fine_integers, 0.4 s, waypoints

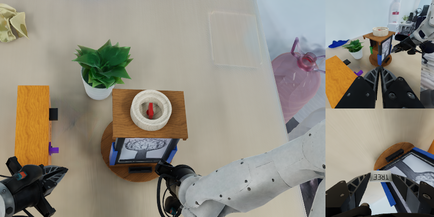R 387 -74 85, 58 9 -81, 37 85 37, 55. L 332 214 231, 50 -71 -50, -82 -57 0, 0. Camera 11 193 1170, 45 -21 -87, -9 -98 19
38717,-7433,8471,6418,24599,3348,5501,33229,21370,23138,21075,-11030,12219,0

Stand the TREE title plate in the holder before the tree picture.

39583,-2936,8054,2745,25433,1444,1430,33226,21414,23143,21088,-11027,12212,0
